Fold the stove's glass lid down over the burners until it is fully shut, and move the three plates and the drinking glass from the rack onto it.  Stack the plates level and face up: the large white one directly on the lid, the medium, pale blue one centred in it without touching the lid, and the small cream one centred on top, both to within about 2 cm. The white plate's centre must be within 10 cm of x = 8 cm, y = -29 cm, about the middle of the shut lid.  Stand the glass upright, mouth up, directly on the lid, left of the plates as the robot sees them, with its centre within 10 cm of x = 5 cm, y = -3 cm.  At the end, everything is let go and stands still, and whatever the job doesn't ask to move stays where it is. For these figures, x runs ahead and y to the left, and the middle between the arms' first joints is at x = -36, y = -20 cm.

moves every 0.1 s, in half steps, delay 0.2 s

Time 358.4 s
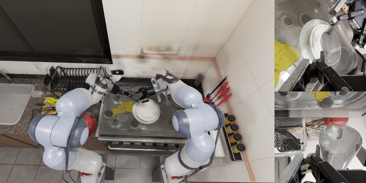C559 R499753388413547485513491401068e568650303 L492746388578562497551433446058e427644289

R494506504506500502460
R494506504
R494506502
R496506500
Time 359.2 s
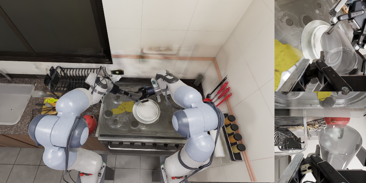C559 R499753389412546486513494401068e568650304 L492746388578563498552434445058e427644289

R498504498 L504496498
R498504498 L504496498498500498522
R498504498 L504496498498500498522
R498504498 L504496498498500498522
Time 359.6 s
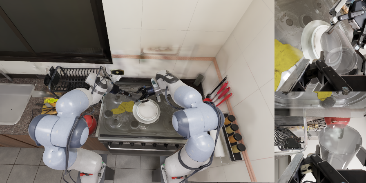C559 R499753389412546486513494401068e568650304 L492746388578563498552434445058e427644288

R498504498 L502498498500500500518
R502496500 L496506502502502502505
R504488504 L494510500
R506488505 L494510500
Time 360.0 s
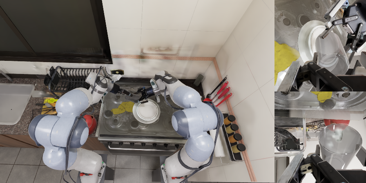C559 R498755388413547486514496401068e567650304 L493744388579562496551432447080e427644288

R506488505 L494510500
R506488505 L494510500
R506488505 L494510500
R504488504 L494510500
R502490502 L494510500
R498492496 L478500498
R496494494 L464488497
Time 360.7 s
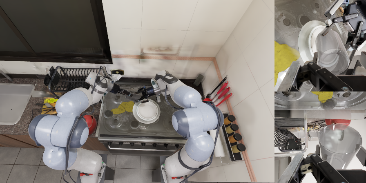C559 R499755389413547487512495401068e568650304 L493745388579562496551432446080e427643288

R496498494 L431464496502500502500
R498498494 L405438490504500502500
R491502493488504497490 L378410484508500505500
R487504493475512494490 L362392479511500511500
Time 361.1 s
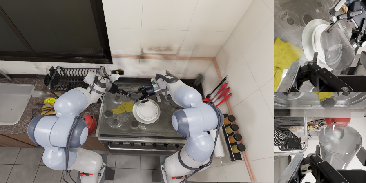C559 R499754389412546486513494401067e568650304 L486744389577563497552434446080e425643286

R473512488449526490490 L353384474513500513500
R463518487429536488490 L355382472513498515500
R451526484406550483490 L359386473511498515500
R445536484392558479490 L362390475511498517500
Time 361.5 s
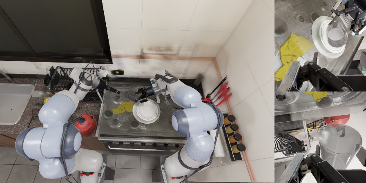C559 R496754388412545485502471404067e567650304 L463729388573568502555443439080e421642275

R440544483384562477490 L376402480509498515500
R440550483380564476490 L386412483507498515500
R441552485378566476490 L409428485505498512500
R443554487378566476490 L423440488503498510500
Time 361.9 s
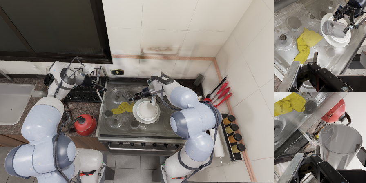C559 R487755385412545484472424442067e565651304 L443715385567574508560453435080e419643264

R445552486378566476490 L445456490501498508500
R445552486378566476490 L461466491
R445552486378566476490 L479478492
R443552487378566476490 L489484491
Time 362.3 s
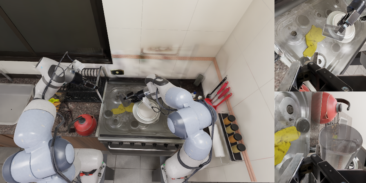C559 R479760382412544484454412513067e562652306 L433708384564576511562458434080e418643262

R443550489382564477490 L493488491
R445550488386562477490 L493490491
R449546492398556478490 L493490493
R455544496408550481490 L494490495
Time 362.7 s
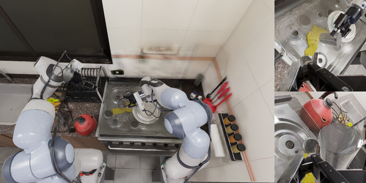C559 R470764379411544484461448576067e558653307 L432707384563577511562458434080e418643261

R462544499424540484490 L496492496
R468548503437534487490 L498496498
R477562508457524489490
R483576509473518492490
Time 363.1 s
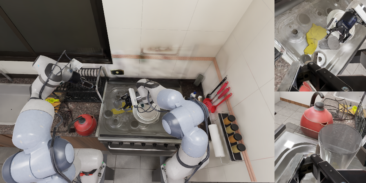C559 R465767376411543484478491597067e556655309 L431706383563577510562457435080e418643261

R487582509485510493490
R491582509494506495490
R491570509498502494490
R491558511
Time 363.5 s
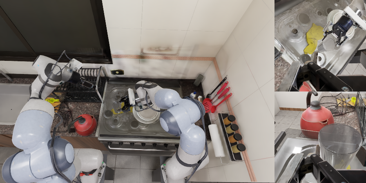C559 R463774376411543485485504599067e554658312 L431706383563577510563457435080e418643261

R493548511
R493542509506500498490
R495536506506500498490
R494532504506500498490
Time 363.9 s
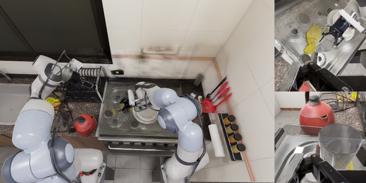C559 R463779377411543484485506599067e553660315 L431706383563577510563457435080e418643261

R494528504508500497520
R496528504508500497520
R496528504508500497520
R496528502508500497515
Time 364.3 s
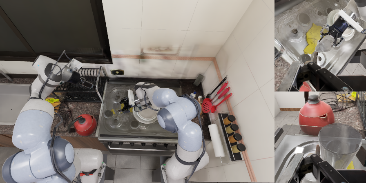C559 R463779377411543484486507599072e552661316 L431706383563577510563457435080e418643261

R498530502506500496500
R498526500
R500516500
R500506502
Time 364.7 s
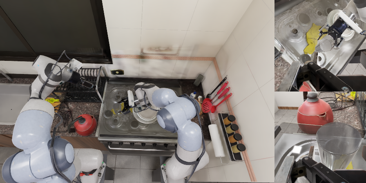C559 R462782377412545486486504599087e552662317 L431706383563577510563457435080e418643261

hold
R500496502
R502496500
R502496498
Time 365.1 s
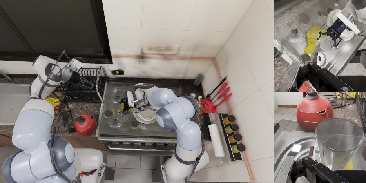C559 R462783378412545486486504599087e551662318 L431706383563577510563457435080e418643261

R502498498
R520488500
R536480503
R565464507
R587446507
R600422500
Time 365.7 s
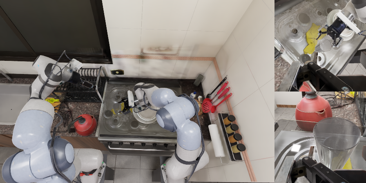C559 R464783380412545487487503599087e553662317 L431706383563577510563457435080e418643261

R604404492496494500500
R597372484494496500500
R587350481494496498500
R576346476494496496500
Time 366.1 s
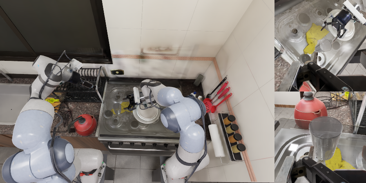C559 R477772384411544488487501599087e558657312 L431706383563577510563457435080e418643261

R570350472494496496500
R560376469492496497500
R554402468492496497500
R546436468492496497500
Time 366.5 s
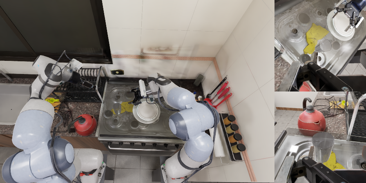C559 R485750386411544489487500599087e565649301 L431706383563577510563457435080e418643261

R538460471492496495500
R530482472492496495500
R524494472492496495500
R520498472492494495500
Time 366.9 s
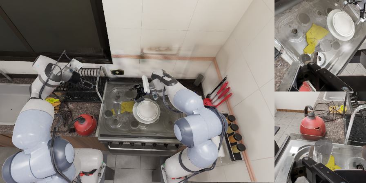C559 R488741386411544489488499599087e567647295 L431706383563577510563457435080e418643261

R520498472492494495500
R520498474492496497500
R520496474492496497500
R516496479494498496500
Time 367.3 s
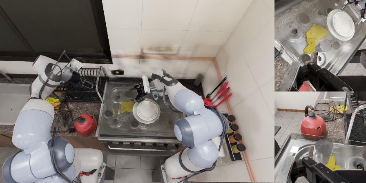C559 R489741385411544488487500599087e568646294 L431706383563577510563457435080e418643261

R513494485
R507494491
R502496496
hold
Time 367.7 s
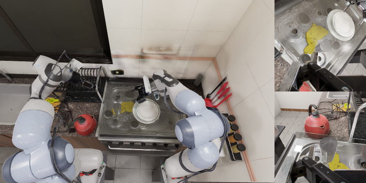C559 R491741382412545486486503599087e568646293 L431706383563577510563457435080e418643261

hold
R498504502
R498504502
R498504502
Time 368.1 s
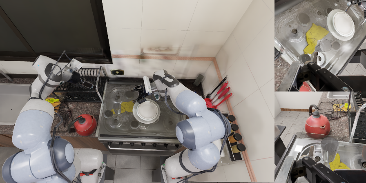C559 R491740382412545486486504599087e569646292 L431706383563577510563457435080e418643261

R498504504
R498502504
R498502504
R498502504
R498502504
R498502504
R498502504
R498502504
R498502504
R498502504
R498502504
R498502504
R498502504
R498500504
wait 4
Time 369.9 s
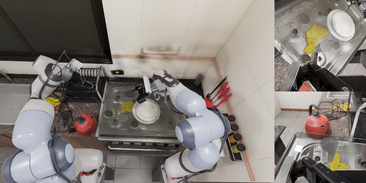C559 R491740382412545486486503599087e569646293 L431706383563577510563457435080e418643261

hold
hold
hold
hold
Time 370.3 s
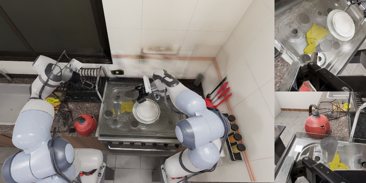C559 R491740382412545486486503599087e568646293 L431706383563577510563457435080e418643261

done
